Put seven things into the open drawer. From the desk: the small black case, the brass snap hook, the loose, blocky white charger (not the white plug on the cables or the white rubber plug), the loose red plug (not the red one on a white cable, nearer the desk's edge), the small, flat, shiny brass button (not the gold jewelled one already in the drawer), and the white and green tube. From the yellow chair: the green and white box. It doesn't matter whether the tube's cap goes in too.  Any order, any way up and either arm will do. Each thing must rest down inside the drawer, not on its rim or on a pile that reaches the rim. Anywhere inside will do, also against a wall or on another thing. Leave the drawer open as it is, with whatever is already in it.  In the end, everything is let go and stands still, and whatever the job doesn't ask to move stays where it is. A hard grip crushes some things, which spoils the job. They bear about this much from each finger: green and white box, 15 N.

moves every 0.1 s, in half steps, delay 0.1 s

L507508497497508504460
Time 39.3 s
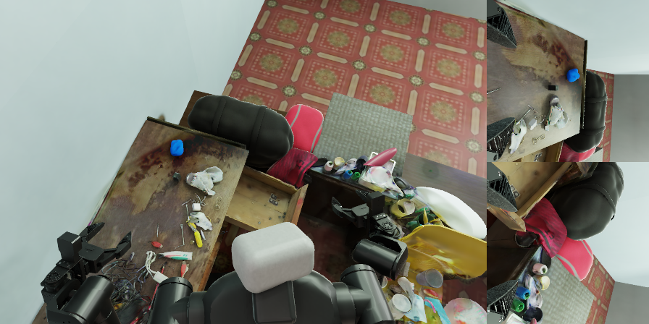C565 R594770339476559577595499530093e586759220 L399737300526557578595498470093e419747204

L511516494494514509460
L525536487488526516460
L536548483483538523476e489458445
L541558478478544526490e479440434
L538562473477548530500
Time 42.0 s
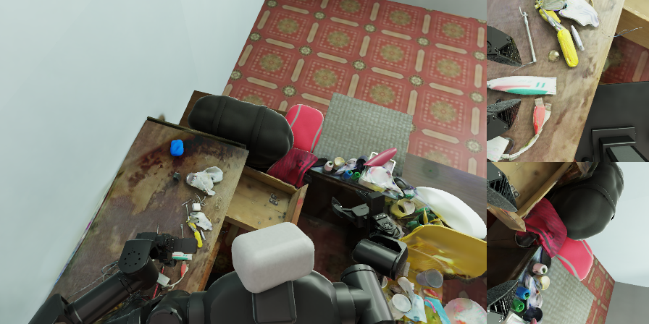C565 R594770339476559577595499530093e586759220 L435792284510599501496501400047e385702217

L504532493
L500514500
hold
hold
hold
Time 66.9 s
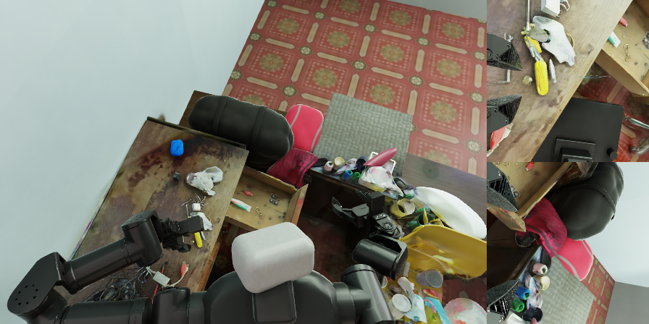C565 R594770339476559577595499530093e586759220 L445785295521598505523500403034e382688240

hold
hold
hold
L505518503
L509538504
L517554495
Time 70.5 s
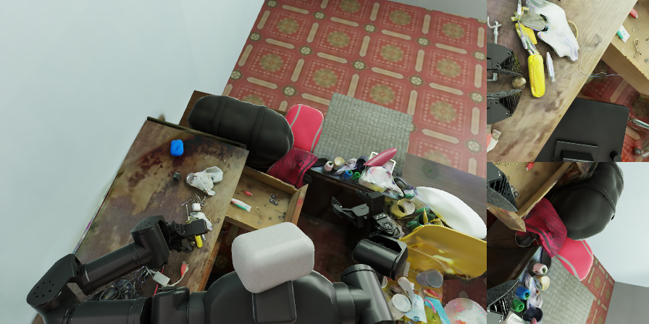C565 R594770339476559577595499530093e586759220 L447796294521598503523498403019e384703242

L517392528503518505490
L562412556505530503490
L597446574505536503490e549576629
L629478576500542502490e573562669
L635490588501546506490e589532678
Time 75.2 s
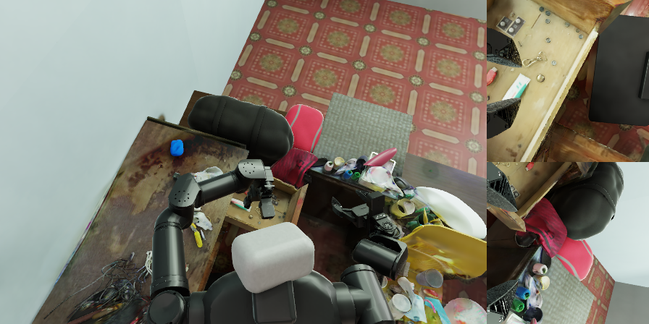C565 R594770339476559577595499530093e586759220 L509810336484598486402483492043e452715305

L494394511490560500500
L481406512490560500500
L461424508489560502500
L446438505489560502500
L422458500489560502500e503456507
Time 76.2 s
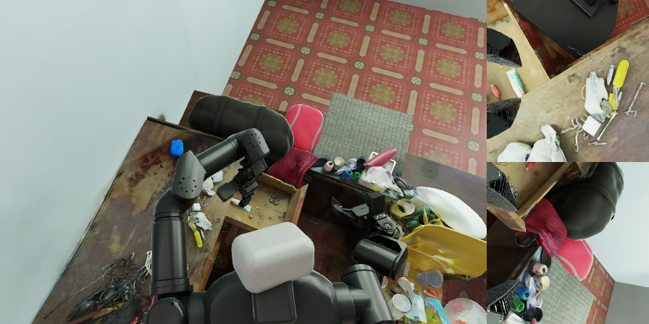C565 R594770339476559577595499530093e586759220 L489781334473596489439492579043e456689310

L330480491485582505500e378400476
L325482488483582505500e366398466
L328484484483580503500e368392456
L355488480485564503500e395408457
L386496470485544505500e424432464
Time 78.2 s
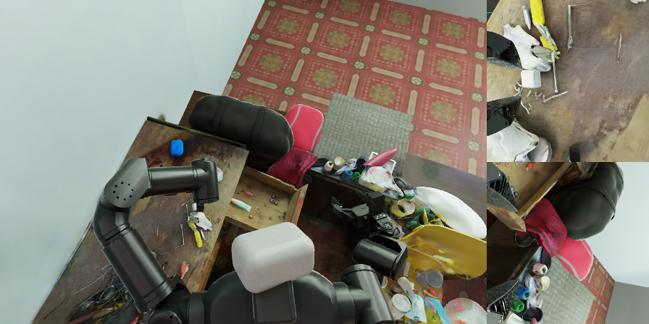C565 R594770339476559577595499530093e586759220 L452787332484599499484499599038e422669298

L486538487497496493500
L499526494e504506503
L496518497e505502505
L496508497
hold
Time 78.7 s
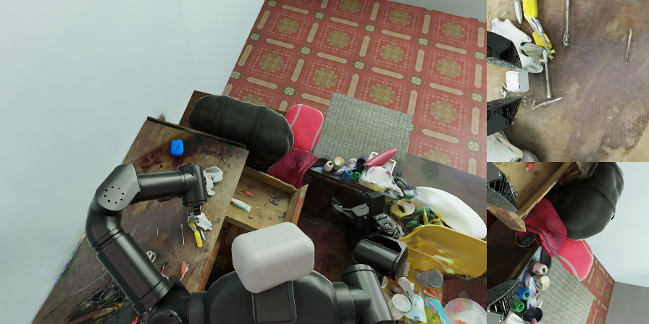C565 R594770339476559577595499530093e586759220 L450794331490599498482500598038e415673295

L500504498
hold
hold
hold
hold
L502500500500500500462
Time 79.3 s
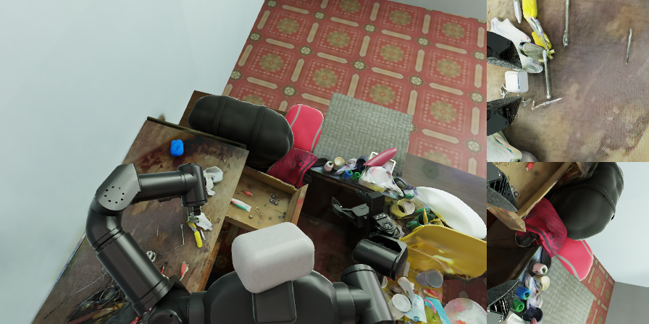C565 R594770339476559577595499530093e586759220 L450794331490599498482500598038e416673295

L500500500500500500462
L500500500500500500473
L500500500500500500476
L500500500500500500476
L500500500500500500476
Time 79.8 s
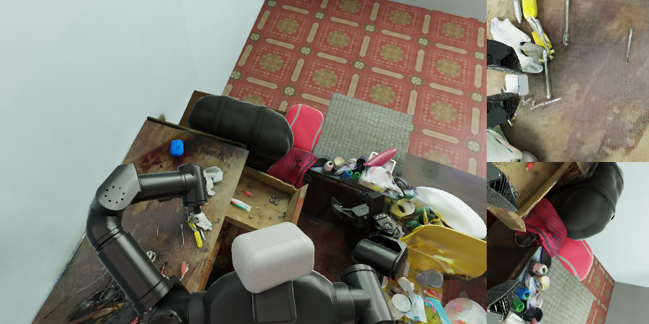C565 R594770339476559577595499530093e586759220 L450794331490599498482500598025e416673296

L500480500502498500490
L500460500502496500490
L527426506504484501490
L552404507506472501490
L598430519510464502490
L628468521511458504490
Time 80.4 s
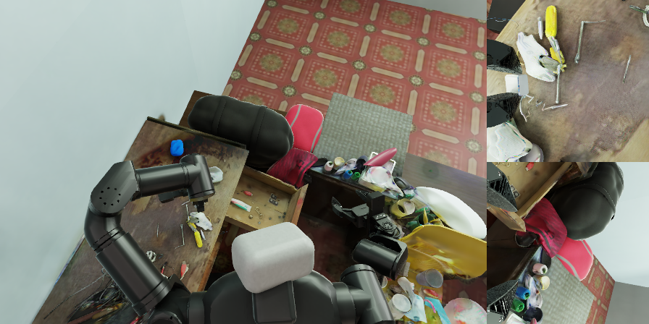C565 R594770339476559577595499530093e586759220 L456781330488599498466498594025e420668296

L646496514507456504490e634490555
L646504516509452506490e642486542
L634518522512446509490e636502533
L627530519512442509490
L596554512510440510490
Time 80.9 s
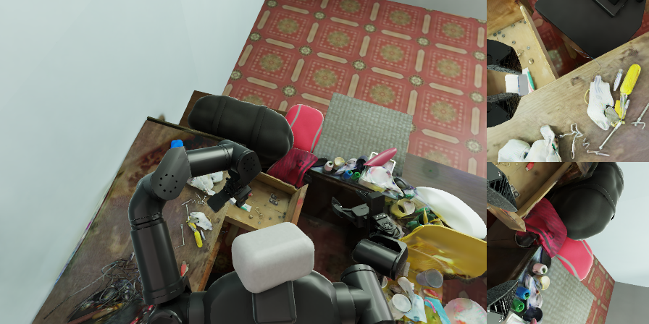C565 R594770339476559577595499530093e586759220 L492781333485599500428489569025e447669306

L572572509510440510490e552572517
L532598503511440508490e506598518
L519614490507438504490
L495626485505444505490
L484636488505454505490e489620496
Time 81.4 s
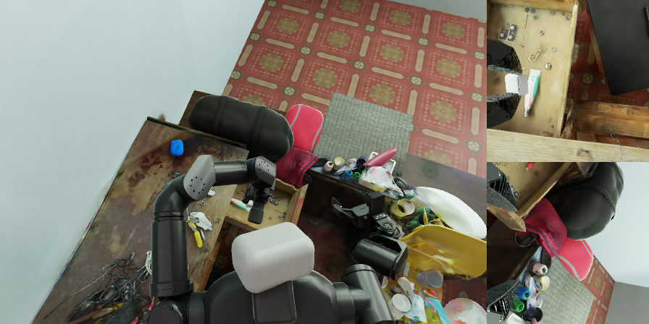C565 R594770339476559577595499530093e586759220 L505803336479598500404479518025e459687310

L474634486502470502490e484626488
L479628483498482498490
L484598490498492500490
L483574494e503572478
L490548498e492558482
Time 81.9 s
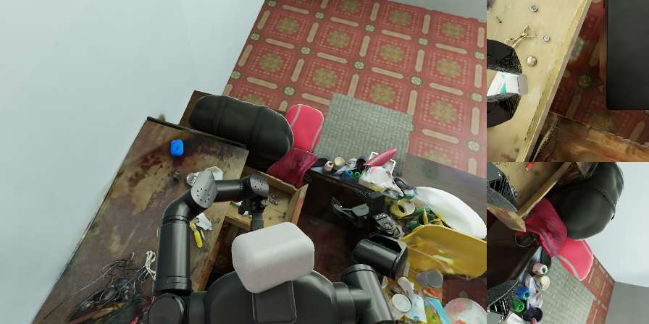C565 R594770339476559577595499530093e586759220 L499832334476597498403476499025e459710307

L497532493
L502512498
hold
L504500499
hold
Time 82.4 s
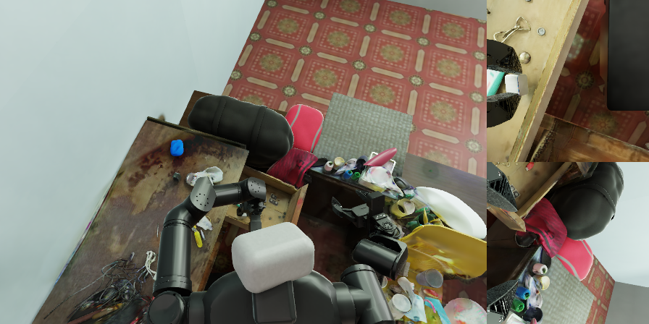C565 R594770339476559577595499530093e586759220 L498838334476597497403476499025e458717305

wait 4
L500496500500500500518
L502494500500500500518
L502490502502500500516
L499486504502500500507e480510496
L503468505e472506498
L511456498
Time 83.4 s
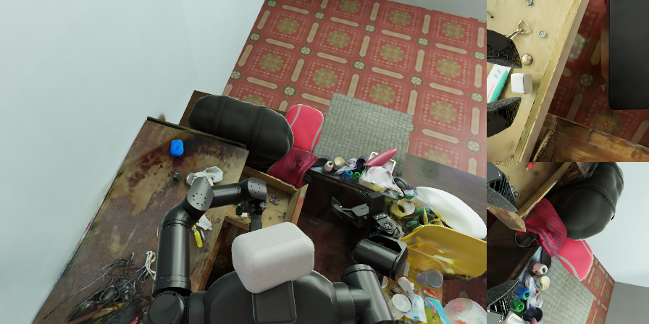C565 R594770339476559577595499530093e586759220 L499835334476597498403476500041e456717305

L520422502
L521394508
L524376511501504494500
L521372508502508492500e455448509
L512368511500512492500e450448504
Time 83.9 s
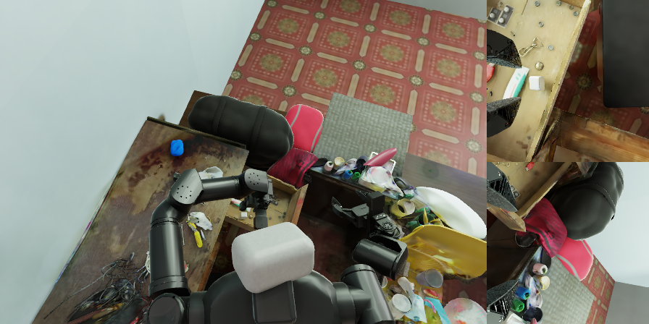C565 R594770339476559577595499530093e586759220 L504813333478598498402478502041e449707307

L512370509499516487500
L475380521501516486500
L440394530502516488500
L405426541502512490500
L391450544500512490500
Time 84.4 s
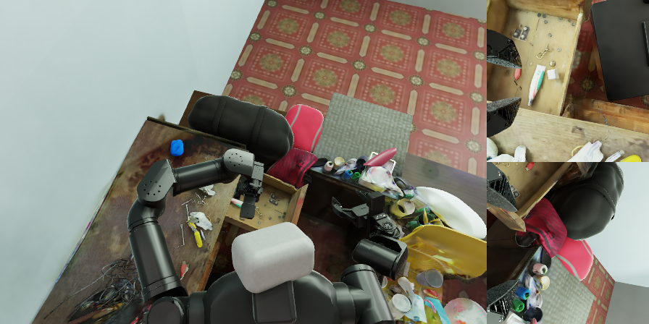C565 R594770339476559577595499530093e586759220 L498784337488599499402488517041e434694306

L375472549501508494500
L375482551501504496500
L375488549501504496500
L375490549501504494500
L376488547501504494500
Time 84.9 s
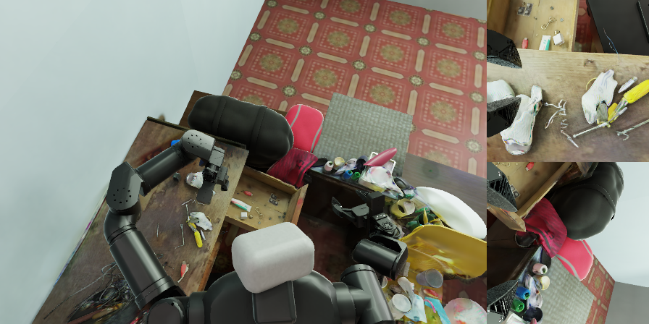C565 R594770339476559577595499530093e586759220 L468779348494600500404494527041e420690300

L376488547501504494500
L380490544499504494500
L383490543499504494500e504490503
L406494538499502494500e504478503
L413496537501504496500
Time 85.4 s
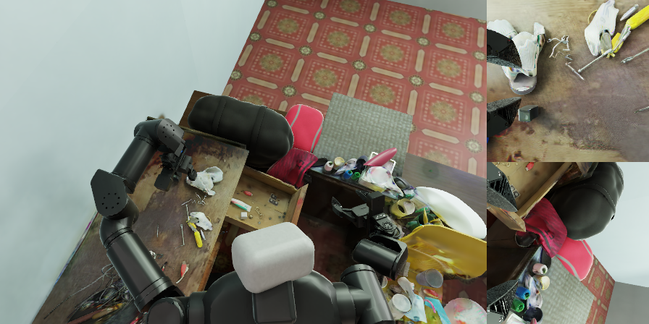C565 R594770339476559577595499530093e586759220 L438778358499600500406499533041e417689298

L431502528
L454508517
L478504508e504480501
L491500502e502482500
L489498502
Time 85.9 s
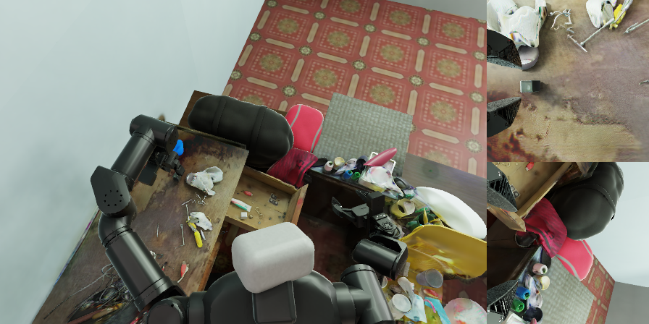C565 R594770339476559577595499530093e586759220 L427779363501600500406501535041e418686299

hold
hold
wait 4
L495518495500514500500
L490536488500526500500
L488556481498524502500
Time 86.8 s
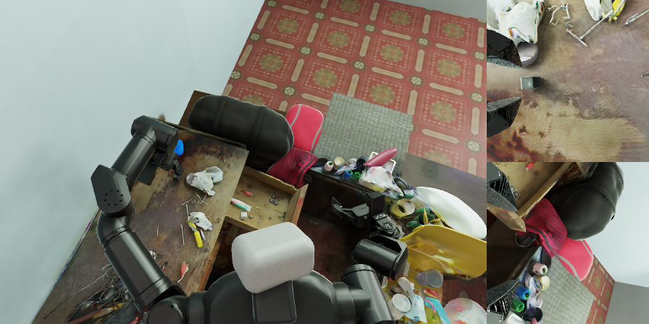C565 R594770339476559577595499530093e586759220 L426780363500600501409500541041e417685298

L489566483498520500500
L495554487498510500500e498508500
L494536489e504500503
L492512498
L496502499
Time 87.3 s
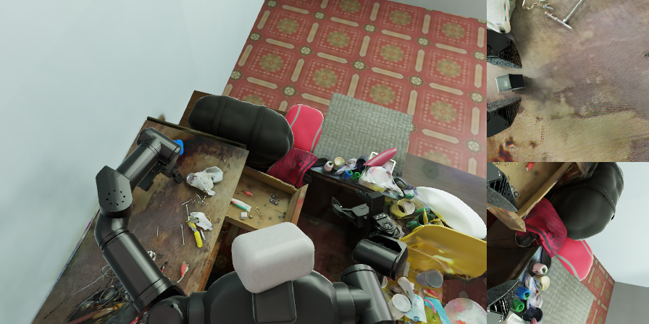C565 R594770339476559577595499530093e586759220 L424792361500600500414500551041e415687297

L500500500
hold
hold
L502500498500500500460
L502500498500500500460
L500500498500500500469
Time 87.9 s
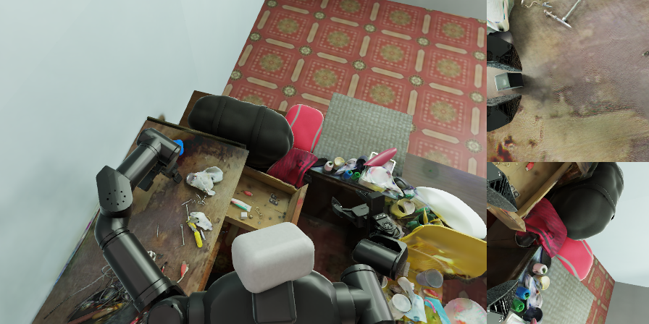C565 R594770339476559577595499530093e586759220 L424792361500600500414500551026e415687297

L500500500500500500480
L500500500500500500480
L500500500500500500480
L500480500
L502460498
L530434492502496500490
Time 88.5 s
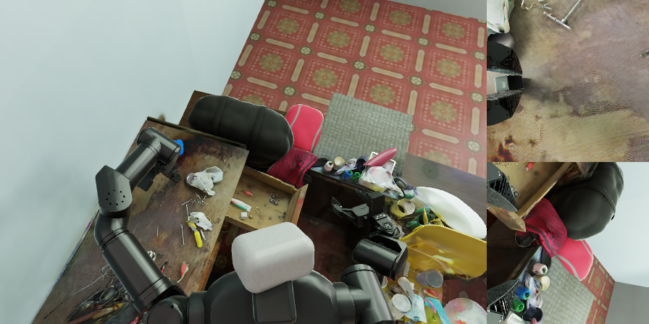C565 R594770339476559577595499530093e586759220 L424790360500600500414500551021e415686297

L557420481504492503490
L596442473504494501490
L620474464504496499490e506474501
L629498451502496500490e513472505
L613504450503494507490
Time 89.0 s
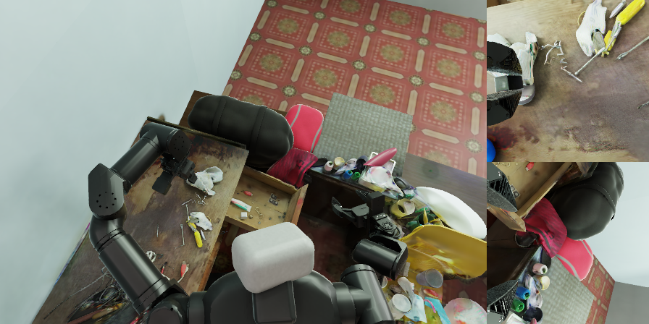C565 R594770339476559577595499530093e586759220 L446778353500600503410499545021e415681296

L615508449501496504490
L619508447501496504490
L623506448501496504490
L624506446502498502490
L624506446502498502490
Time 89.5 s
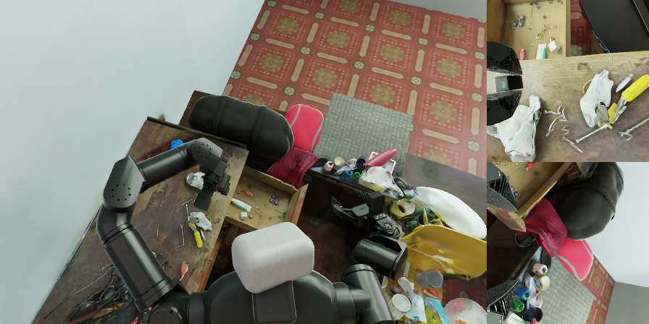C565 R594770339476559577595499530093e586759220 L477778341496600505408495538021e422678300

L626506445502496502490
L630506446502496502490
L630506446502496502490
L630518448502496502490
L628528447504494503490
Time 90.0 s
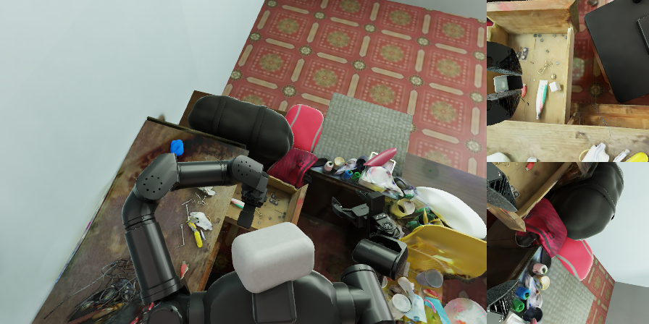C565 R594770339476559577595499530093e586759220 L509780329493600507406492532021e440680307

L608562453503488505490
L590590462505486505490e584600508
L544620477505484507490e554620497
L520636482502482502490
L495640497503484505490
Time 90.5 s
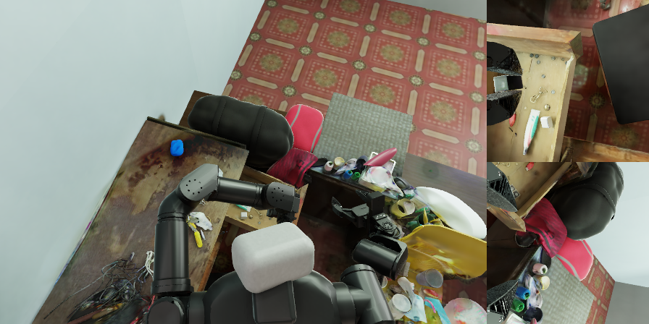C565 R594770339476559577595499530093e586759220 L530800322489599511403487519021e460699309

L486642499503488507490e508640461
L484636499499490504490e504636450
L486628497496492499490
L487600501
L490576498
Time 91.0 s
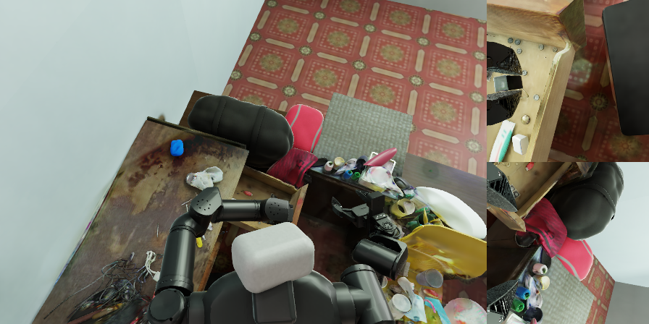C565 R594770339476559577595499530093e586759220 L527833324485598513402483512021e463727299

L497548495
L500532492
L502514498e503526476
L503506496
L505500497
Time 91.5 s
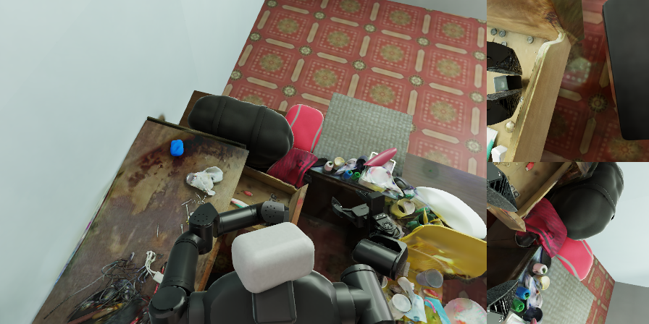C565 R594770339476559577595499530093e586759220 L525842324485598512402484511021e464740290

hold
hold
hold
hold
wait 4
R508506483498496498462 L500498500500500500522
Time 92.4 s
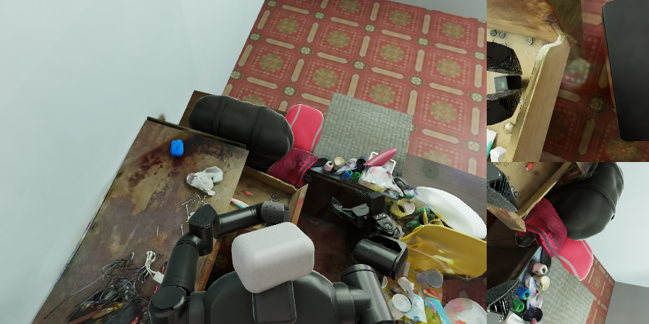C565 R594770339476559577595499530093e586759219 L526842324485598512402484511021e464741289

R515514466495494495462 L500496500500500500522
R536530434490490490467 L502490498500500500519
R545538411486484487483e537448410 L502488498500500500508
R562552390481484484500e540432396 L505470497
R568552381481482482500 L505452497
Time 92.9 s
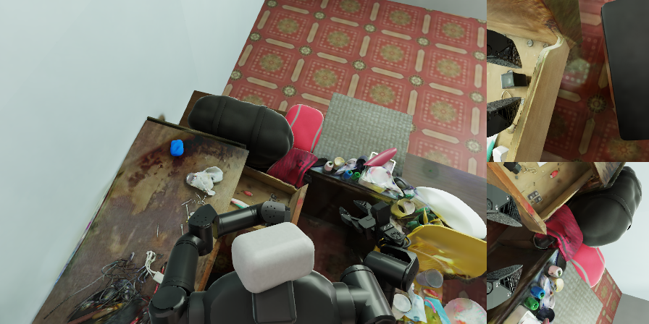C565 R600775325472565571591494541056e590752206 L526840323485598512402483511041e464740289

R564554379481480484500 L513418497
R565556377481482484500e520412414 L516394493500496498500
R564554379481482484500e527404422 L520376494499488494500
R567556375479482481500 L516372493498482491500e468456534
R562558380479480481500 L513370497496476489500e467444542
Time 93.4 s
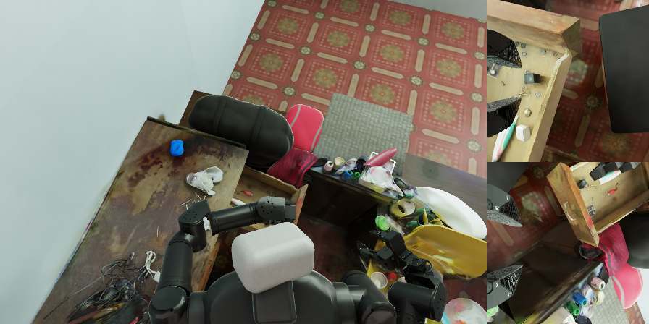C565 R615788296471578555580488559056e596732185 L529816320485599509401485505041e457737292

R562560380479480483500e526418463 L503370505499472494500
R561564384479480483500e535418471 L480376500496468491500
R562568382479480481500 L460380496495464487500e432450522
R558574388479480483500 L420408500496466489500e398440517
R555578393481480484500e536456502 L393432502500472492500
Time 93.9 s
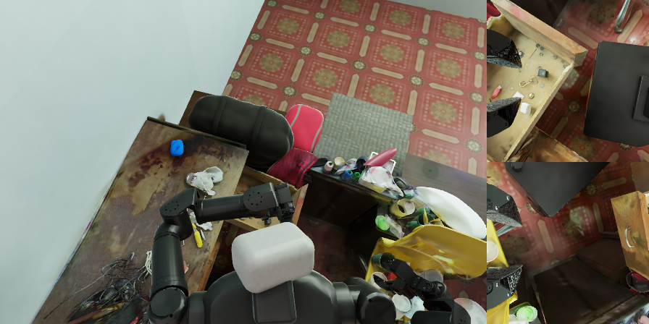C565 R630803268476590536564486576056e601715177 L524785318493600500403493477041e444727298

R553582403481478484500e543464509 L376460498497474493500
R550590398479478483500 L372474498497478493500e369446464
R547596412481478484500 L368484495495480495500e368430456
R544602419481480484500 L363484500498480498500
R543606431483478484500 L365488498498480498500
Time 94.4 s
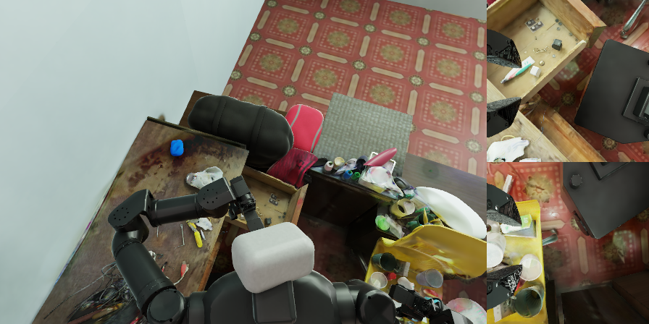C565 R644826244487598517545491589056e610711181 L494777318499600497409498458041e414714290

R538610434482478486500 L368486495497478495500e398440413
R537614440482480486500 L368488495497478495500e409434407
R532616445484482487500 L365486498498480498500
R518606463489488492500 L386490497496482497500
R508594479495492497500 L402490500498484498500
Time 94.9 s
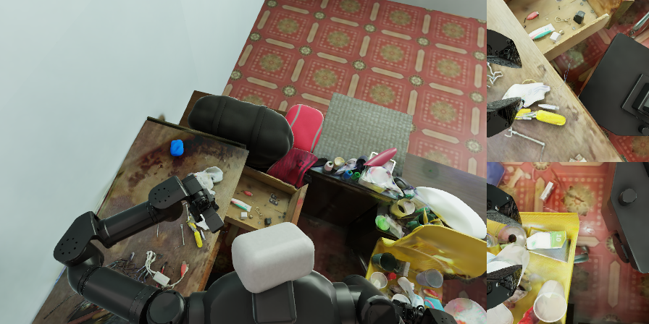C565 R654854229499600502528499596056e617721191 L462774316504600494417500444041e391702269

R503568495 L433492500498488498500
R500546500 L455494501498490498500
R500522502 L479496502
R500506502 L491496502
hold
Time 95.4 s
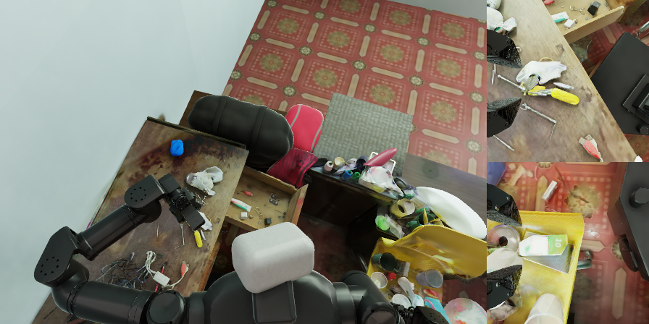C565 R655866227500600500525500597056e618731200 L449773316506600493422500437041e386698258

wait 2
R494520501504500501500
R489540502508500502500
R484562501510498502500
R484576501510498502500
R487568501506500501500
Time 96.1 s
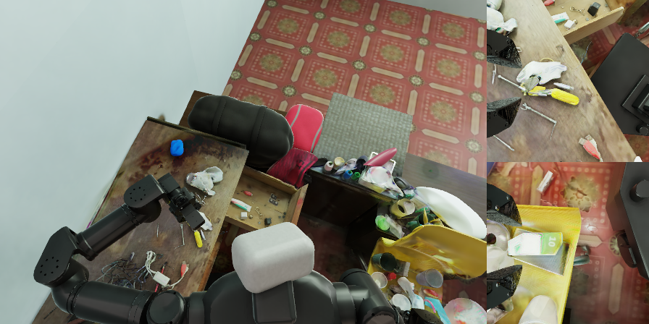C565 R653876227499600507524494597056e618736206 L449773316506600493422500437041e386698258

R494552507
R498534508
R498522508
R501512504
R500504502e500506520
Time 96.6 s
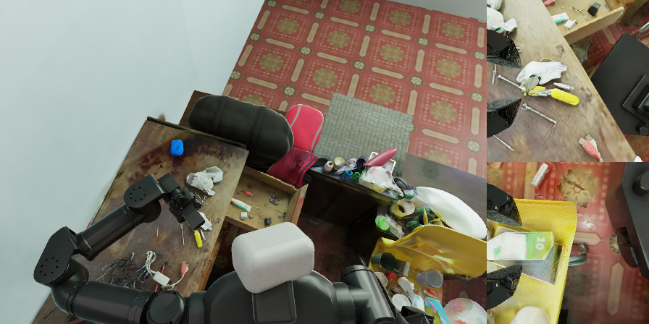C565 R652886228499600508524492597056e616746222 L449773316506600493422500437041e386698258

hold
hold
hold
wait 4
R500500500502500500495
R500500500502500500495
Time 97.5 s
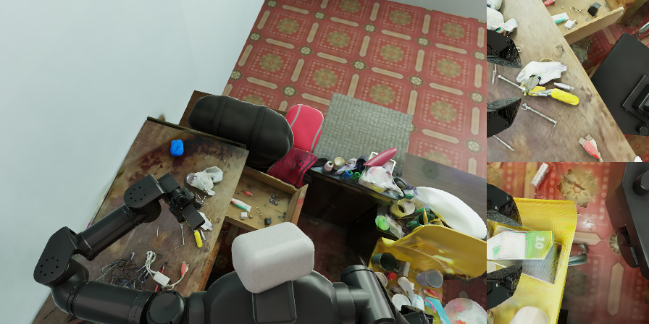C565 R652886228499600509525492597055e616746223 L449773316506600493422500437041e386698258

R500500500500500500491
R502500502500500500491
R502500500500500500491
R502500502500500500491
R500500502500498500491
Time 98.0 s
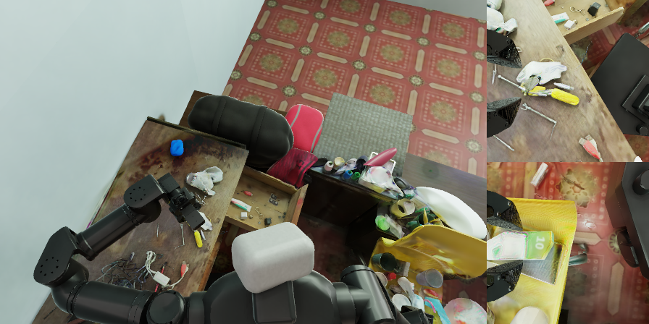C565 R652886228499600509525492597043e616747224 L449773316506600493422500437041e386698258

R500500500500500500491
R498500498500500500493
R500500498500500500495
R500500500500500500495
R500500502500500500506
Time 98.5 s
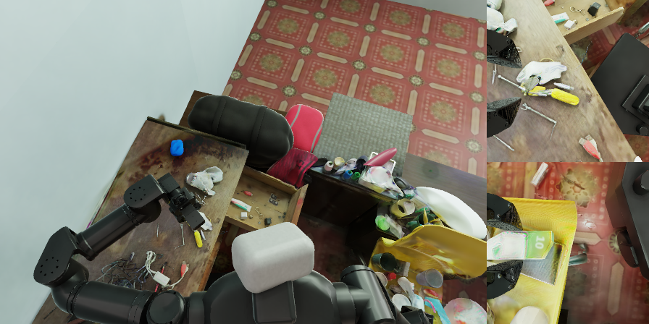C565 R652886228499600509524492597040e616747224 L449773316506600493422500437041e386698258

hold
hold
hold
R501480496500498500500
R501460494500496500500
R499420487502490500500
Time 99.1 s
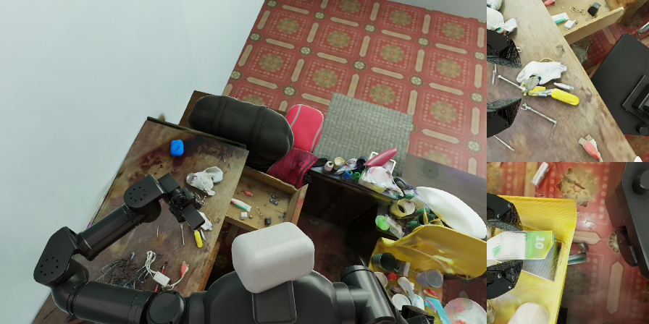C565 R652884229499600509524492597040e617743218 L449773316506600493422500437041e386698258

R499390487504484501500
R489372496504478499500
R483366503502476498500
R459372528506472501500
R451382541506468499500
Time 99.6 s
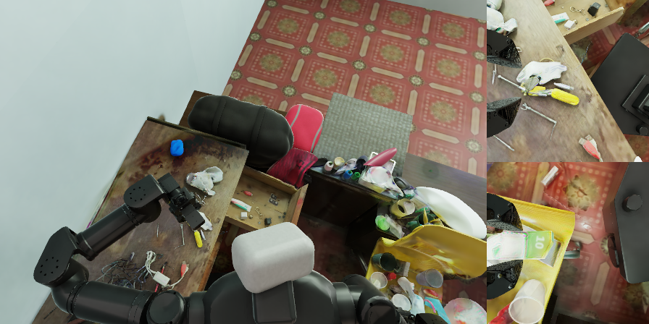C565 R648855230497599512507489599040e620719193 L449773316506600493422500437041e386698258

R432402563506464499500
R423420576506462499500
R414438588508462500500e512466501
R411452592508464500500e518482510
R405458594506464501500
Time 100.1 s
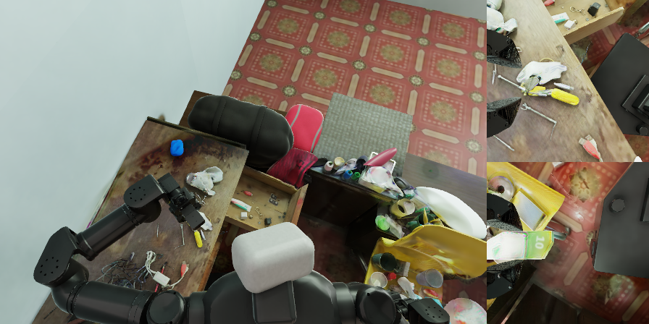C565 R630834248493598516476483596040e621704187 L449773316506600493422500437041e386698258

R402460596506464501500
R403460600508462502500
R403460600508462502500
R405458601510464500500
R403458600510464500500
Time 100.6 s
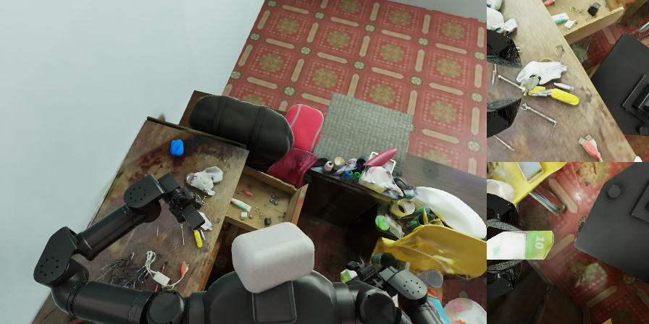C565 R607824272488598517447479582040e628708196 L449773316506600493422500437041e386698258

R402460598508464502500
R401460602508462502500
R403462602508462502500
R403464602508464502500
R405468603508464500500
